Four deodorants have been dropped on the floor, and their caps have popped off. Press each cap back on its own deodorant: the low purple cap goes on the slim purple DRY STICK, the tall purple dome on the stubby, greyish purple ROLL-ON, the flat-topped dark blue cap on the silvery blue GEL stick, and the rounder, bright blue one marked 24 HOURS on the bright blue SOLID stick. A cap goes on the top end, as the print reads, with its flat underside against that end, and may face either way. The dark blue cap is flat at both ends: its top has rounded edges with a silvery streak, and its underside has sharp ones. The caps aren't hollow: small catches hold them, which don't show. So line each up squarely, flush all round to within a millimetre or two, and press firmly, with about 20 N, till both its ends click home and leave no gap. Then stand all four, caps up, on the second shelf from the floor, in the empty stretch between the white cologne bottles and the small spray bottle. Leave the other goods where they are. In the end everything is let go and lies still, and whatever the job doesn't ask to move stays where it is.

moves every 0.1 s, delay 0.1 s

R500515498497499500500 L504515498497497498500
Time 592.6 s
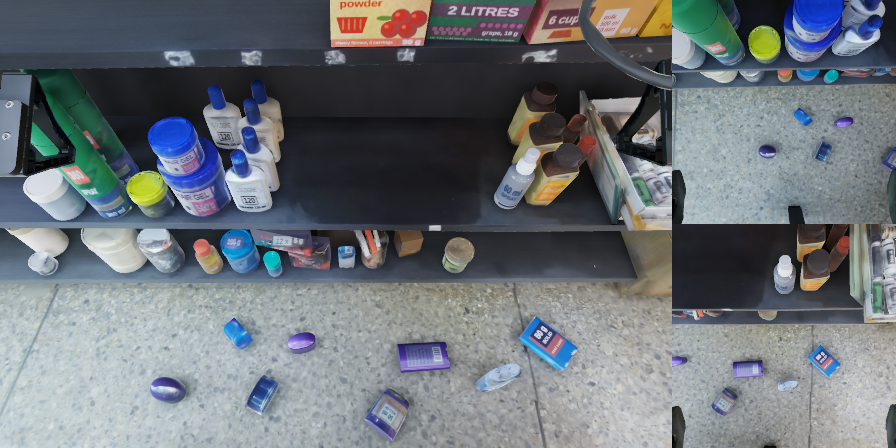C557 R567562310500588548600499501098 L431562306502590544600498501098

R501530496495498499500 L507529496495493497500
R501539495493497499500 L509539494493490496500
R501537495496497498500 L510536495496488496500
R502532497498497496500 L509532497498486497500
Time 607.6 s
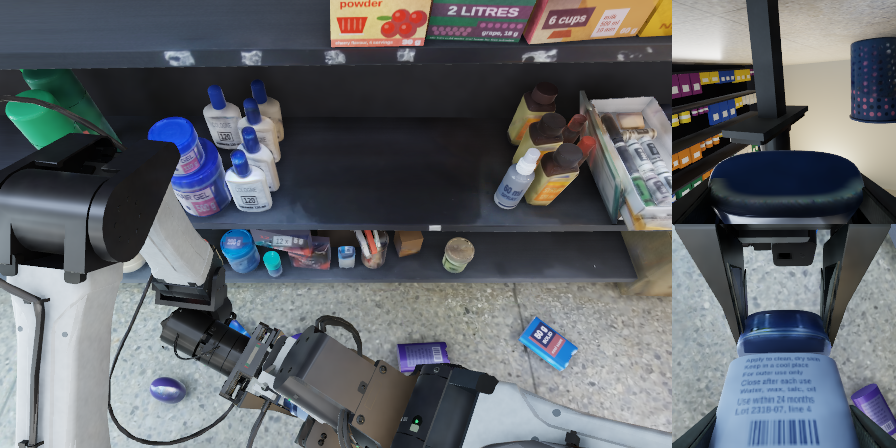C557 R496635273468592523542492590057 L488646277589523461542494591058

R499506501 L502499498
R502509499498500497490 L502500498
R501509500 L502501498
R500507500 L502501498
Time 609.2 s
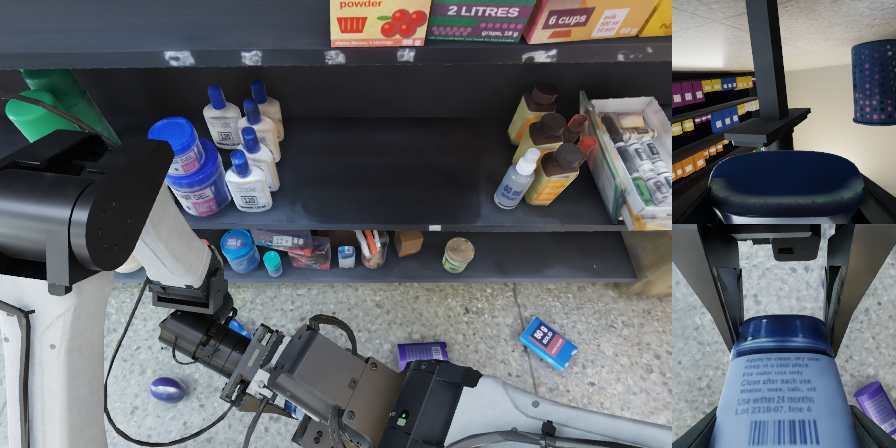C557 R496637273470593522543493590057 L488645276589525461542492590058

R488508502502496504490 L517456502475490492490
R488507503502496504490 L517455501472488493490
R489507503502497504490 L517455498469487493490
R490508503500500505490 L516455497469483492490
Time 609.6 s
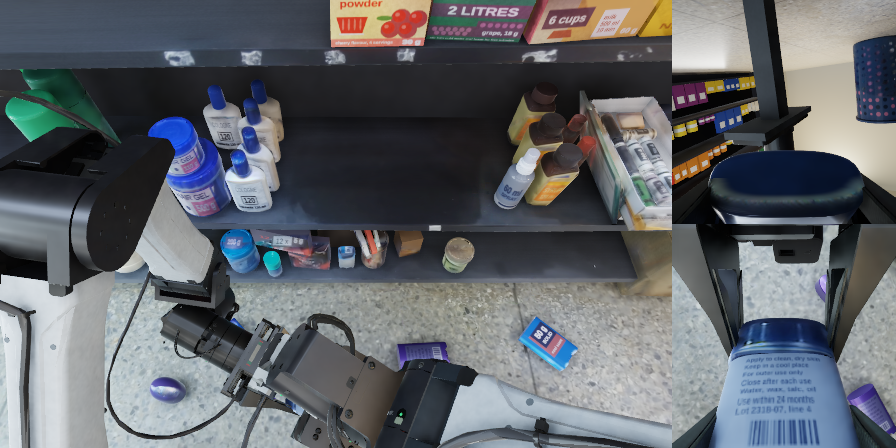C557 R496637274470592524543490590057 L489644277588525460543489589058

R491508505499504505490 L515455497469479491490
R491508506499504505490 L515455497468479491490
R491507507500504505490 L516455498468480490490
R492505507501503504490 L513464502475484491490
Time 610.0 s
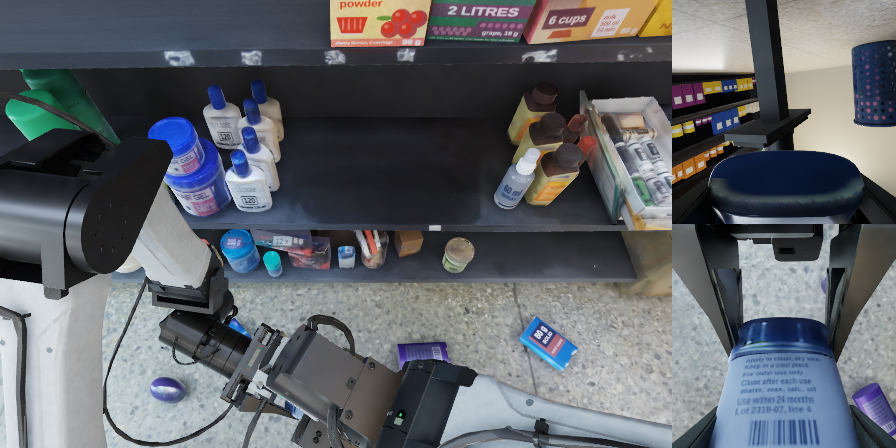C557 R496637273470593522542492590057 L489645276588526461542491590058

R494504506501503503490 L509474504481488494490
R496503504501502502490 L506484504487492496490
R497502503 L504492504492495497490
R498502503500501502490 L503493502492495498490
R499501502 L501499502496498499490
R500501501500501501490 L499504502498499500490
R500500500 L498508502501501501490
R501500499499500500490 L497511502502502502490
L496512502503502502490
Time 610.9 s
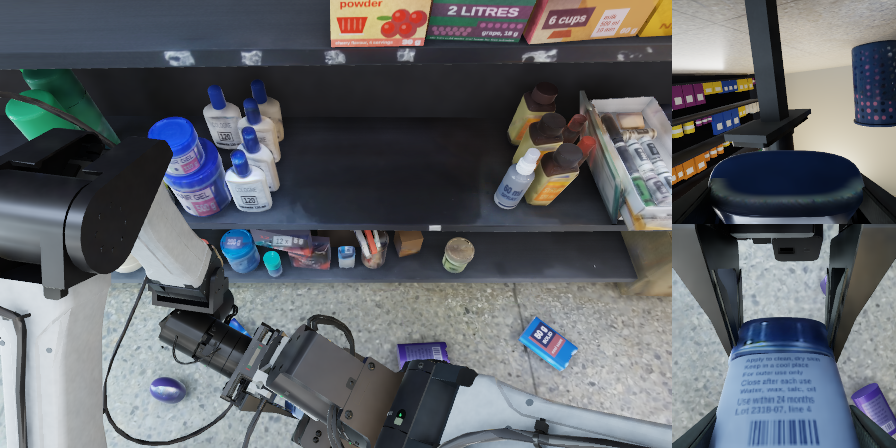C557 R496637273470593522542492590057 L489645276588526461543491590058

L496512502502502502490
L497512501502502502490
R501500498 L497512501502502502490
R501500498 L497512500502502502490
R501500498 L497512500502502502490
R501500498 L497512500502502502490
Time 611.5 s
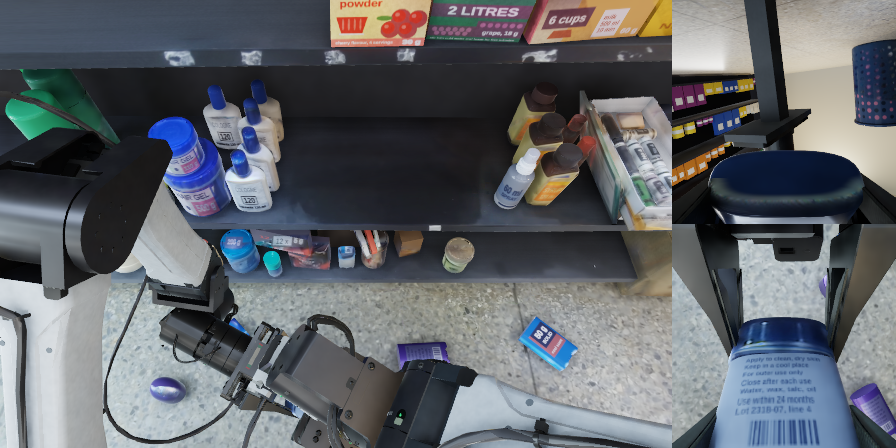C557 R496637273470593523542491590057 L489644276588526461543490590058

R501500498 L498509500500501501490
R500501499 L499505499500500501490
R499501499 L500502499499500500490
R499501500 L501500499497499500490
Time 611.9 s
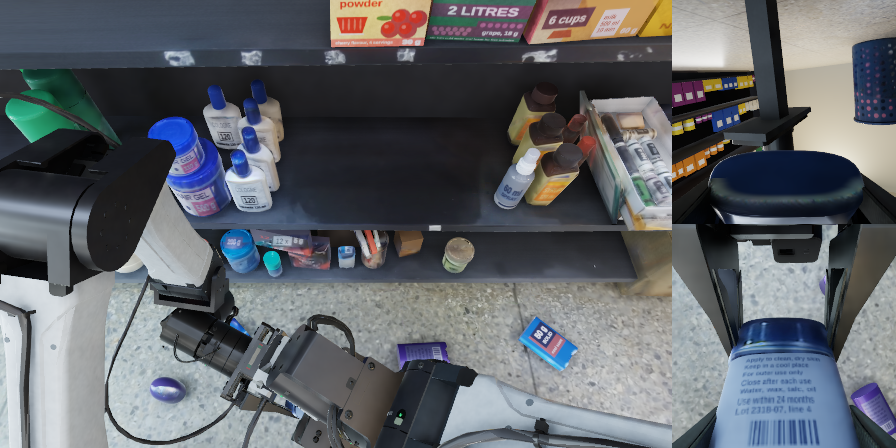C557 R496637273470593523542492590057 L489645276588525461543491590058

L501499498497499500490
L501500498
hold
L501500499497499500490
L500500499497499500490
L500500499497499500490
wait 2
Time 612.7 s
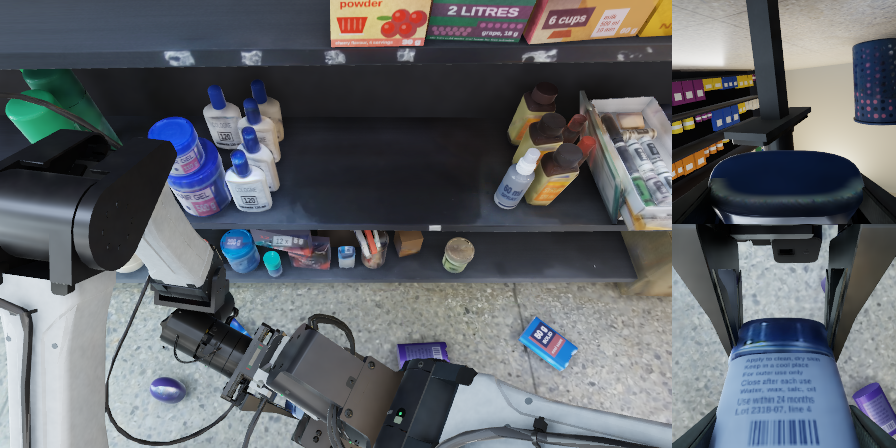C557 R496638273470593522542493590057 L489645276588525460543492590058

hold
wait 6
R500499500 L500500500500500500490
R500499500500500500533
R500499500500500500533
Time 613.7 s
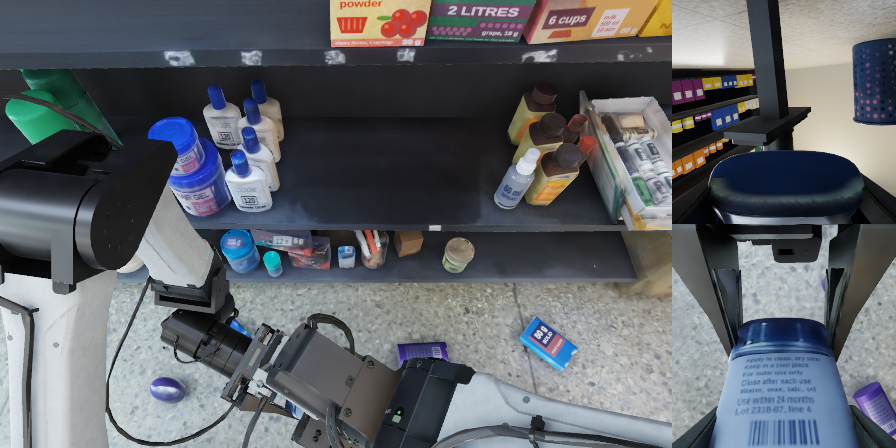C557 R496638273470593521542493590059 L489645276588525460543492590058

R500500500500500500527
R504504498
R506505497
R506505497
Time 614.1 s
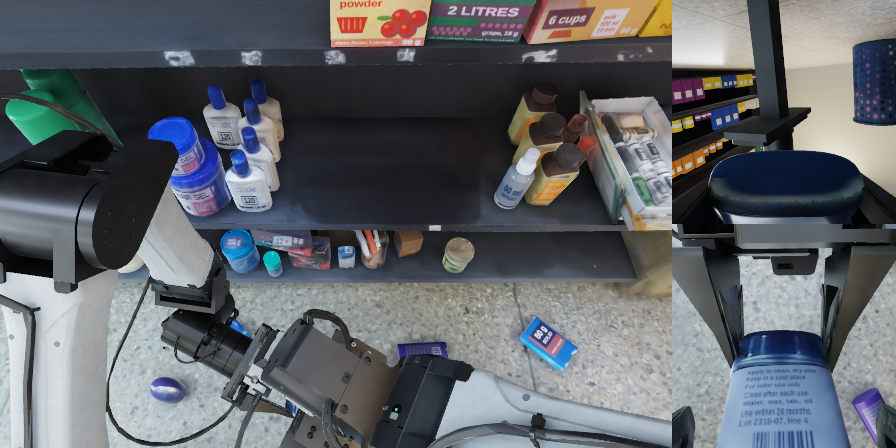C557 R494636274469592522543493590089 L489645276588525460543492590058

R511491493
R516478490
R515477490
R517471490
R518468489498501497500
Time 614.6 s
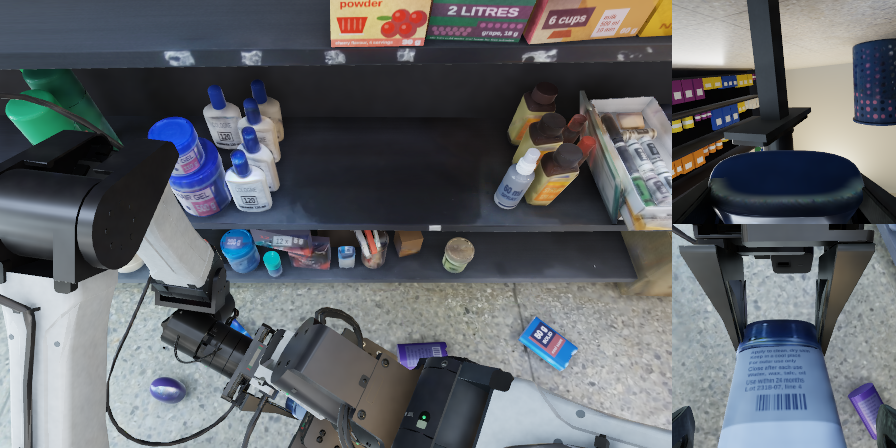C557 R496631273467592523543493590089 L489645276588525460543492590058

R515474490498500497500
R510476494496501504500 L494498503505503497490
R507483497494501510500 L488497506510506495490
R504483499492501516500 L483496508514509492490
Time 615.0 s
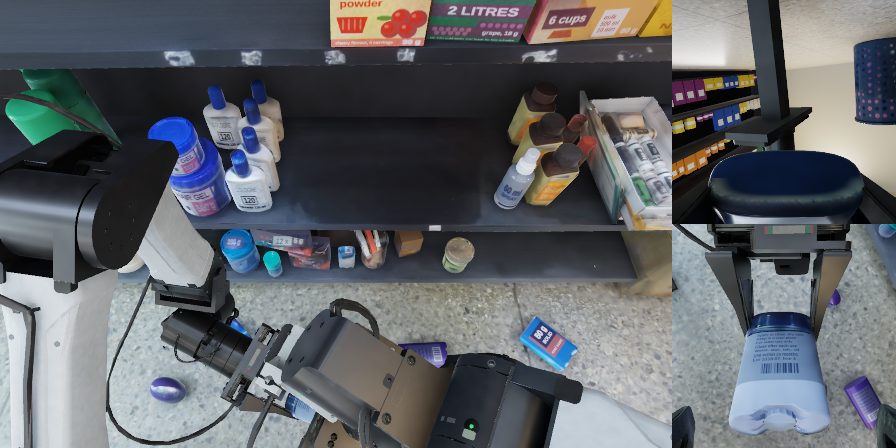C557 R498622271465591522543495590089 L488645276588525460544490589058

R501482500492500520500 L480495507516510491490
R499485498492498521500 L480492502517513490490
R495484498493497523500 L481490499518514489490
R492482498493497525500 L483489498518515488490
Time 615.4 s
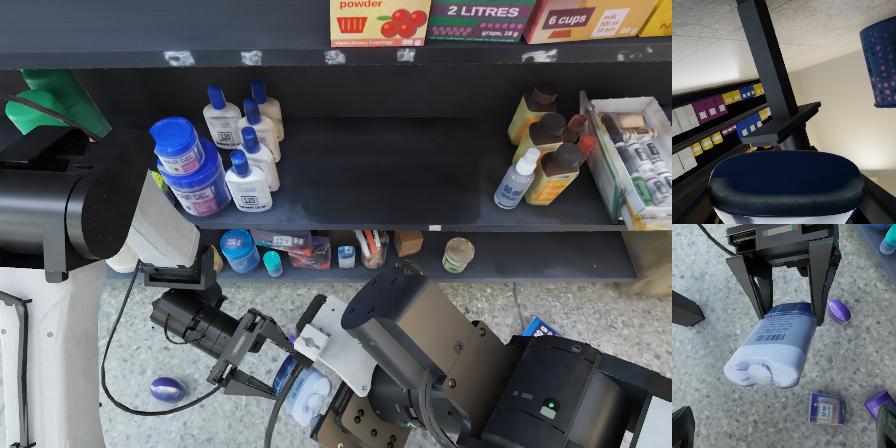C557 R500616274449584518548510587089 L483645281587526458549469582058

R490480498494496526500 L484488498518514488490
R488482499494495526500 L487487497519513488490
R487483500494495526500 L489486496519513489490
R486487500495494525500 L492485497521512489490
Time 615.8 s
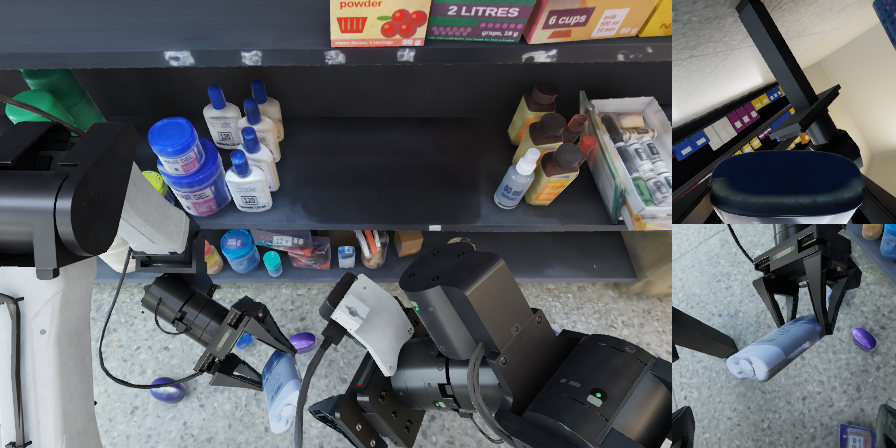C557 R498612275432572514545527585089 L479643283584527454553448567058

R485489500495493524500 L495482499523512489490
R485493501494493523500 L497480502525511489490
R485497503494493522500 L498478503525510488490
R485501502494492521500 L499478501525510488490
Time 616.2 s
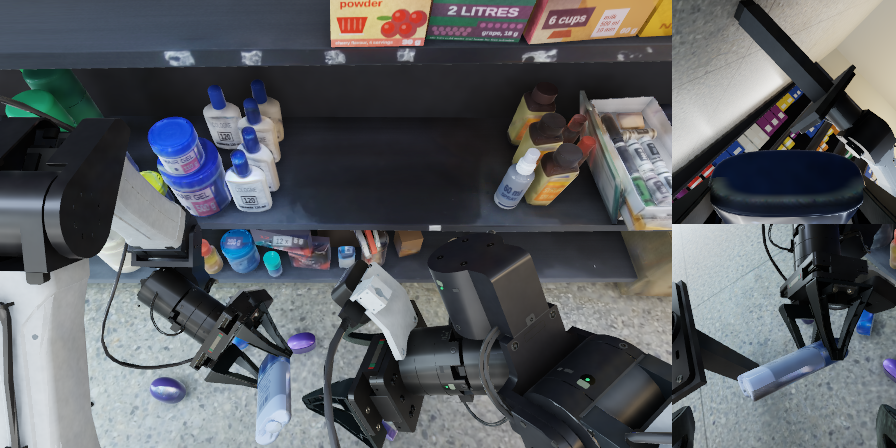C557 R496611277419558508537540584089 L478641283583530452553430548058

R485502502495492520500 L500479498524510489490
R485504503496491519500 L501479497524510489490
R485505504497491518500 L501479497524510489490
R486508504498490517500 L502480498524511489490
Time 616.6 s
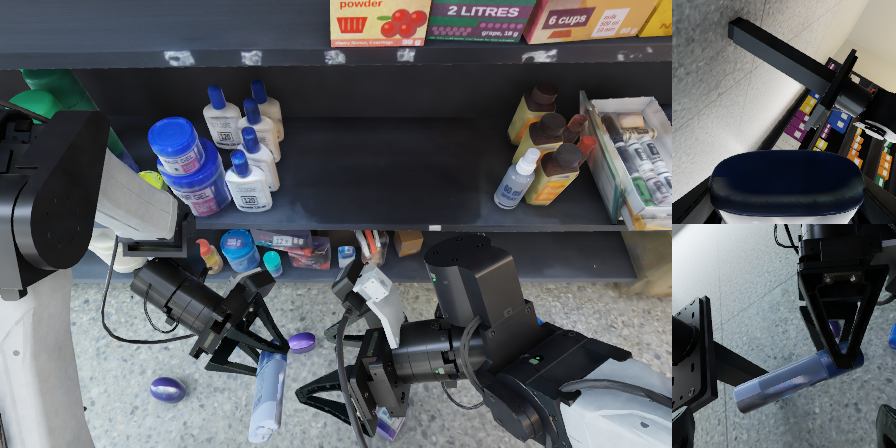C557 R492616278411546499526552581089 L478637285583534455548416525058

R486509504498490516500 L502480497524511489490
R487510504499490516500 L503480496525511489490
R488509503499490516500 L503480496525511489490
R491501502501492513500 L503480497525511488490
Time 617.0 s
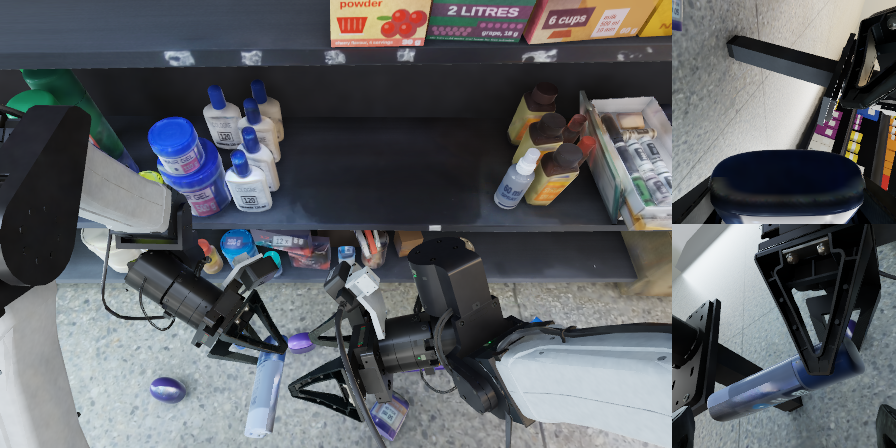C557 R488624280407536489515560578089 L479633286582537456541409499058

R494492501503495510500 L503481498525510488490
R496485501505496508500 L503480497525510488490
R498488500503497506500 L504479497525510488490
R499492499501498504500 L505479498525510488490
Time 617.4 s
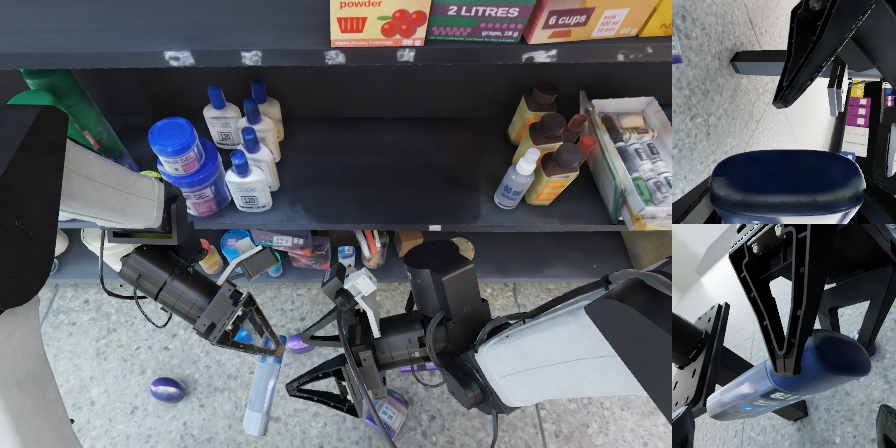C557 R486624281406530486508560579089 L479629287582540459531409473058

R499494499500498503500 L505480498525509488490
R500496499 L505480498525509487490
R500498499 L505479499525509487490
L506479501524508487490
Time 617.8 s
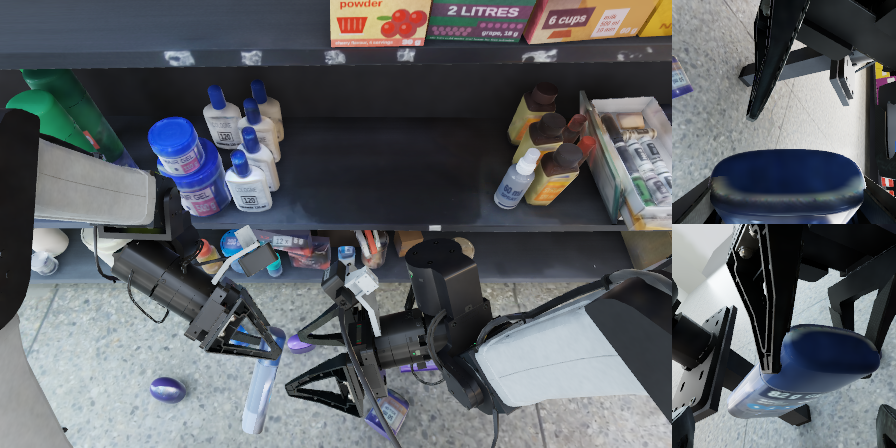C557 R486623280405527485505560580089 L480626287582543461520416449058

L506480500522507487490
L507481499519506488490
L507481499518506488490
L507481499518506489490
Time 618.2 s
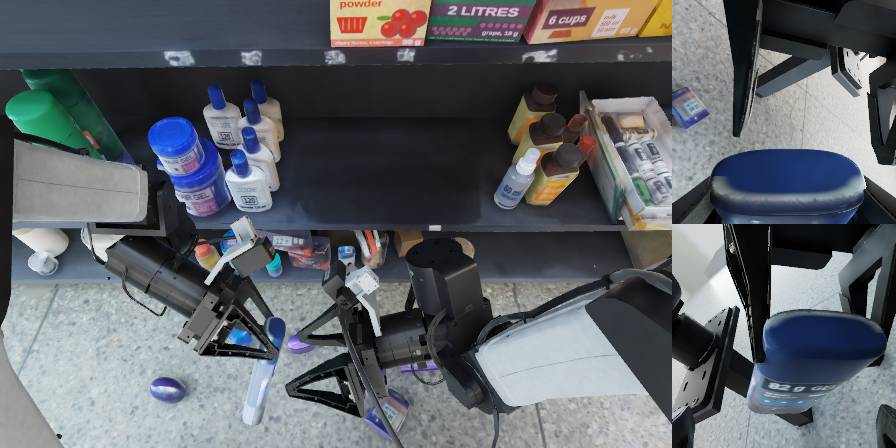C557 R486623280405527484504560580089 L480623288582544464509427432058

L506481500517505489490
L506483499512504491490
L505486498508502493490
L505489498504501494490
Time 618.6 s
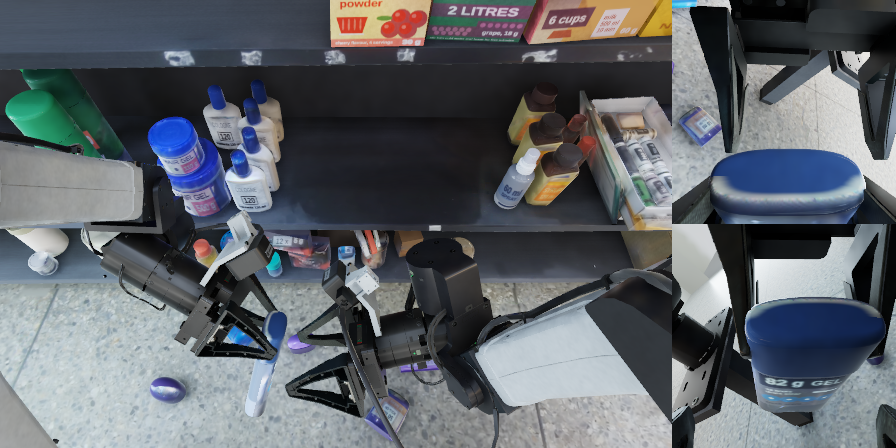C557 R486623280405527484504560580089 L481620289583544466501437422058

L505489499503500495490
L505489499502500496490
L505489499502499496490
L504491499502499497490
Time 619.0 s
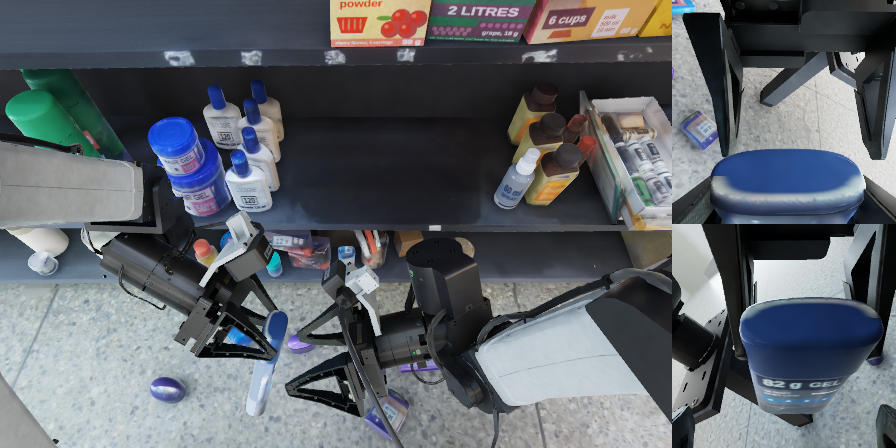C557 R486622280405527485504560580089 L481619289583543466499439421058

L503494499
L501497500
hold
hold
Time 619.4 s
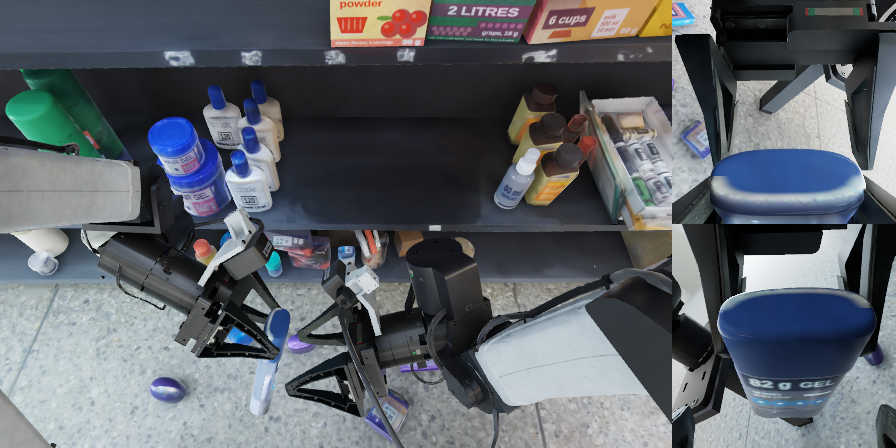C557 R486622280405527485504560580089 L482617288585542467498440420058

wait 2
R488504499499499500500 L500501500
R475508498498498499500 L500500500
R470509498
R471506499
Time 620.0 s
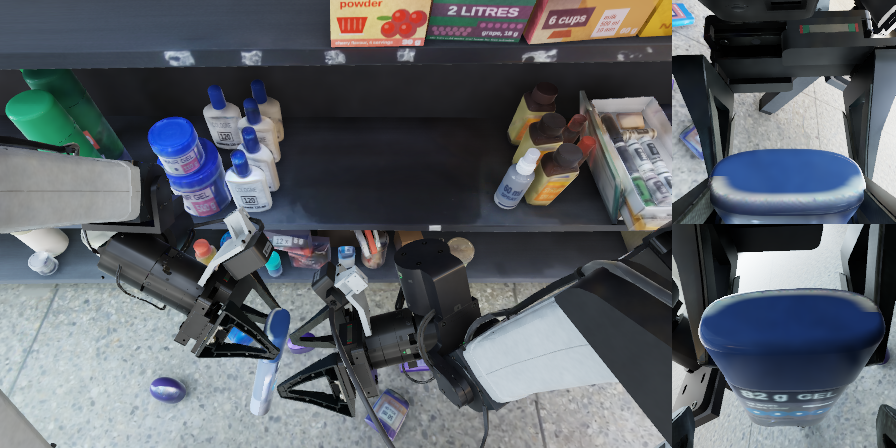C557 R482624279406527481502562578089 L482617288585542467498440420058

R482501503502503501500
R490499506503503501500
R496499506503503501500
R497499504502502501500
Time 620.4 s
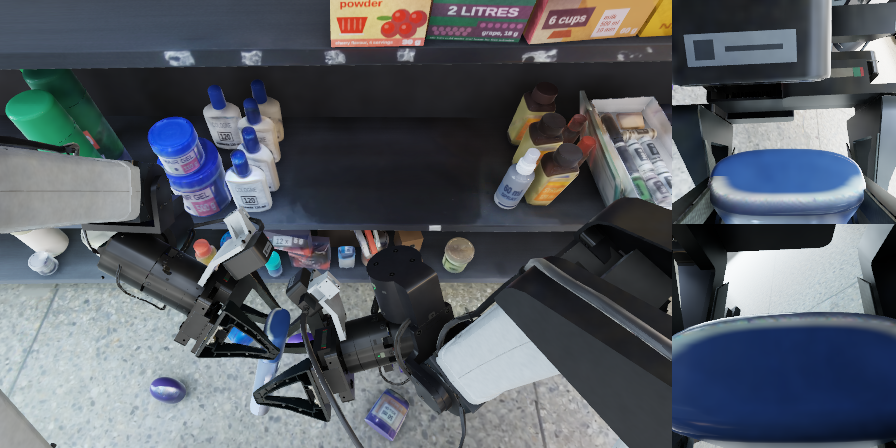C557 R477625278406527480502563578089 L482617288585542467498440420058

R498500503
R498501502
R499502502
R499501500
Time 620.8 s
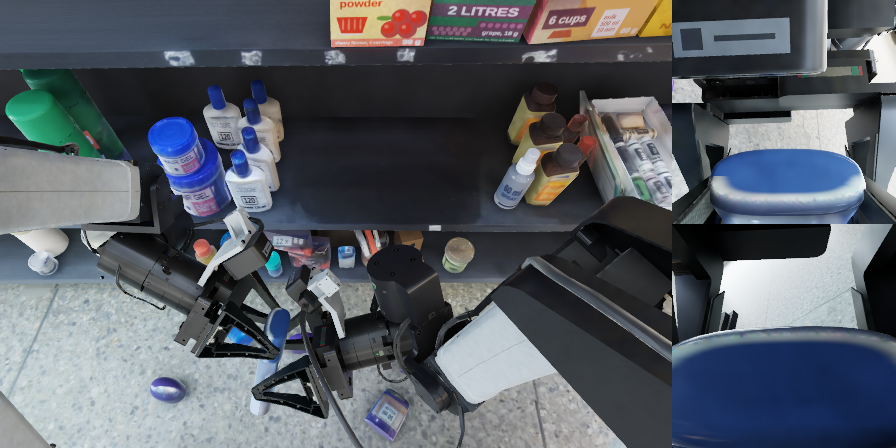C557 R477625279405527482503562578089 L482617288585542467498440420058

R499501499501500500460
R499500499501500500460
R500501499500500499460
R501501499500500499460
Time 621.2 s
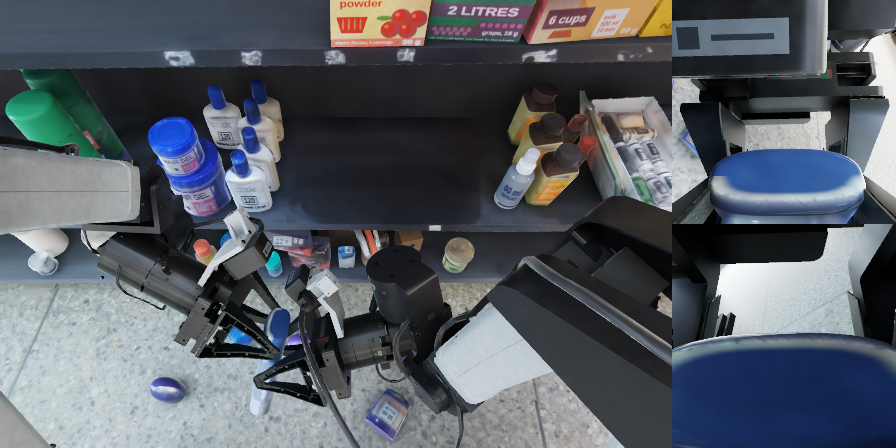C557 R476625280405527483503561579058 L482617288585542467498440420058

R501501499500500499460
R500501499500500499460
hold
hold
L500501500500500500533
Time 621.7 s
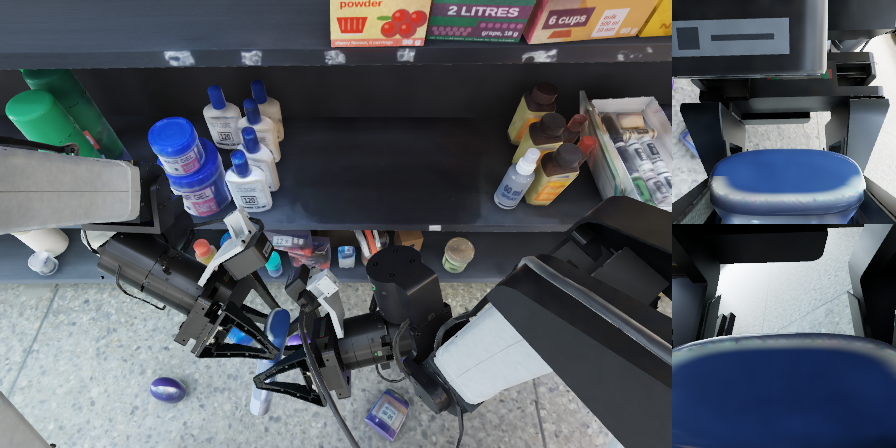C557 R476625280405527483503561579058 L482617288585542467498440420058

L500501500500500500533
L500501500500500500527
R501497500
R501495500
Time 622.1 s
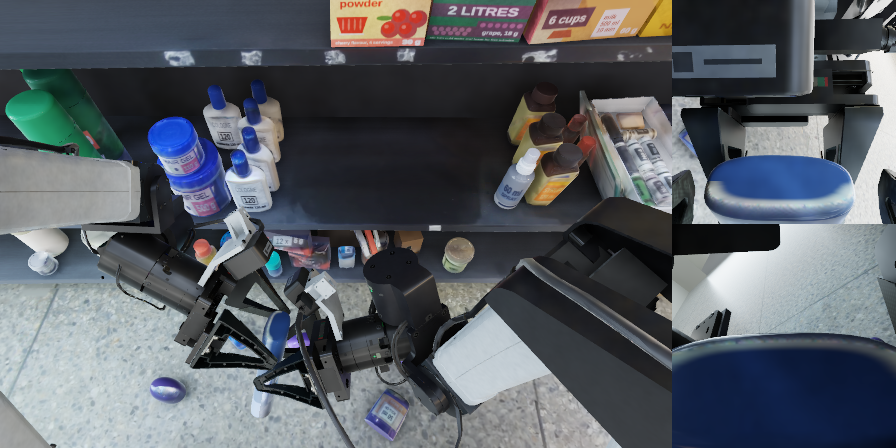C557 R476627279406529483505562578058 L482617288585542467499440420089

R500494500
R500494500 L492497503
R500495500 L484493506
R500495500 L478489509
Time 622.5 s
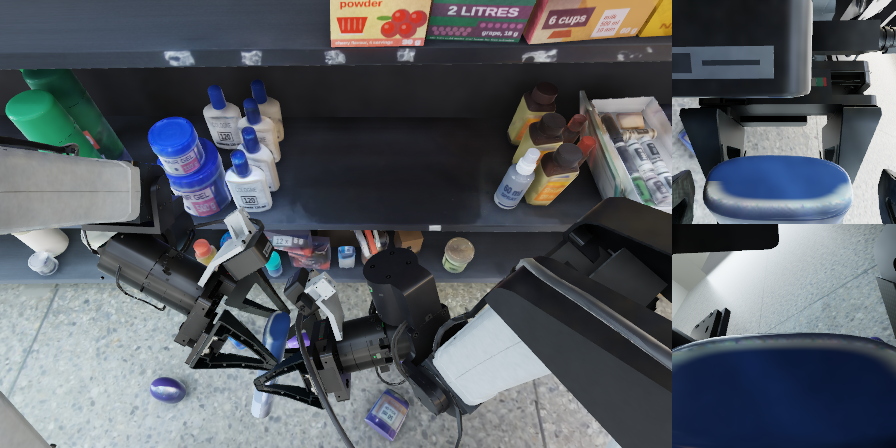C557 R477627279406529483505562578058 L482617288585541467498439420089

R500495500 L473488512
R503491513503506499490 L470506503499498507500
R506488527504512496490 L469524493496494512500
R507491526504512495490 L475527489495495512500
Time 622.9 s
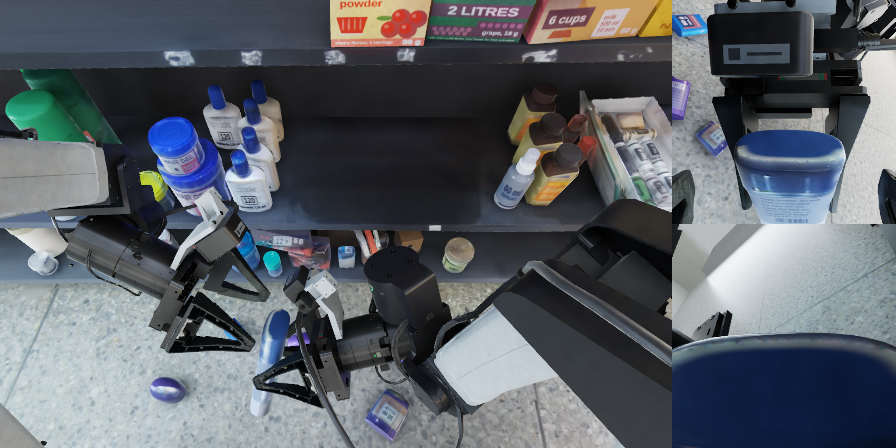C557 R477625280405529485506560579058 L475614291586542472503441419089

R509495535503516492490 L474533491497494516500
R509499540503519489490 L472537496501492519500
R507500535502517490490 L475532498502493516500
R508497539503519489490 L472536499502491518500
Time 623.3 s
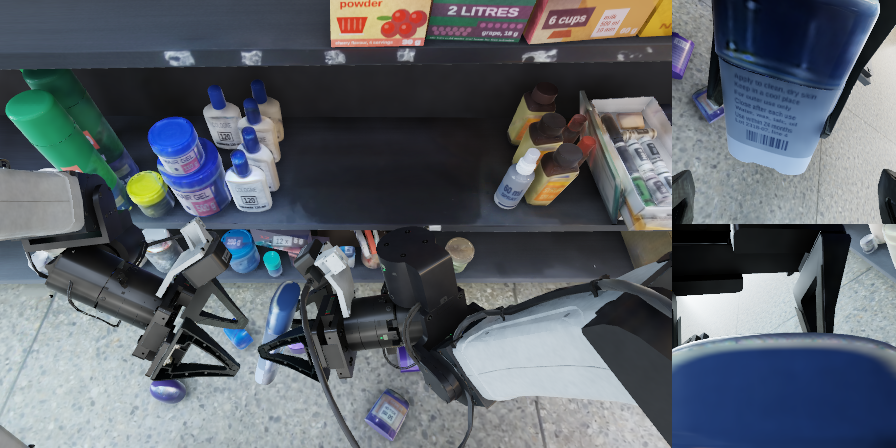C557 R479620289406533499518556581058 L469621286584549475516435425089

R510497542503520488490 L470540501501490520500
R509499537502517490490 L474535500501491517500
R510496540504519490490 L471537502501491519500
R512497541504521489490 L468540502502489521500
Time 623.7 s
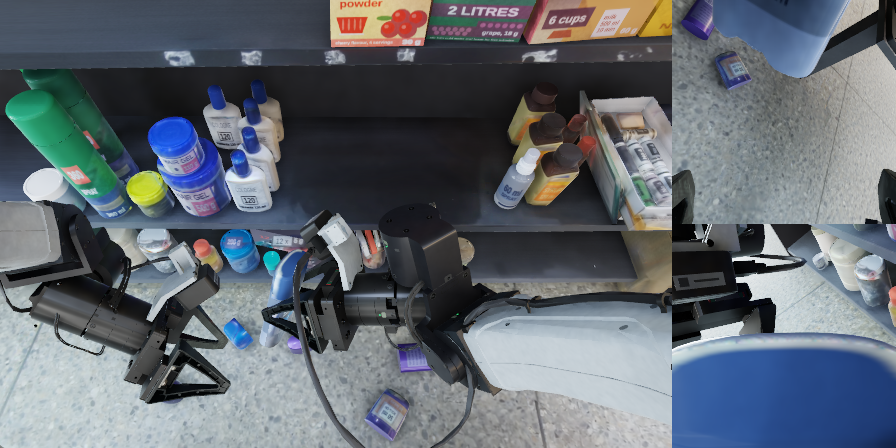C557 R480618298409540514534550579058 L464629283579559481531436430089

R510497535504518491490 L472534503502491518500
R511493538506520491490 L469536504502490519500
R512492541506522490490 L466540507502489521500
R510493534505519491490 L471533506501491518500
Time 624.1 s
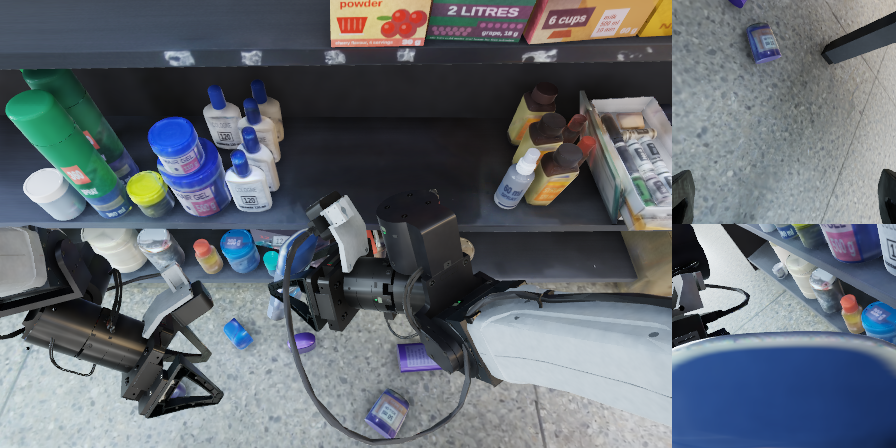C557 R482617306416546528549544575058 L458637280572568487546439436089

R511490536506520491490 L468536507501490520500
R512491536506523491490 L464539510501489522500
R509492529505519493490 L469533507501490518500
R509490529506520492490 L466536509500489520500
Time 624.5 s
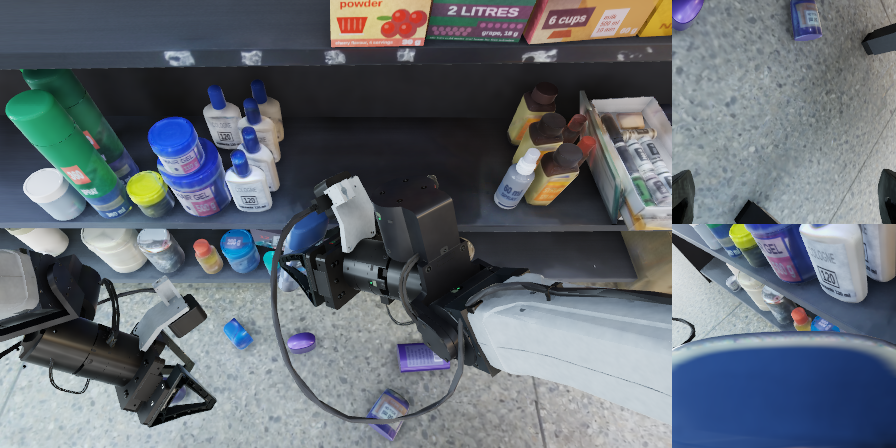C557 R486617315426552544565535568058 L452645279563578493561445442089

R511489531506523492490 L464541510499487521500
R513487534508526491490 L460547510498485524500
R515486535509528491490 L457550511498484525500
R513488528507523493490 L464538512500488521500
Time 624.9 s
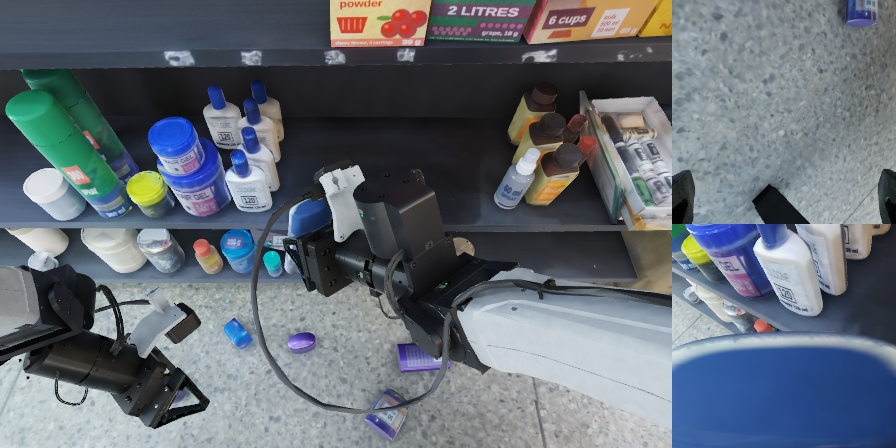C557 R488616321439555557577525559058 L445654279551586496574454452089

R514490527507523493490 L462537516501487521500
R515492526507525492490 L459539517500486523500
R512493522506521494490 L465533514500488519500
R513495524506522493490 L463535514500487521500
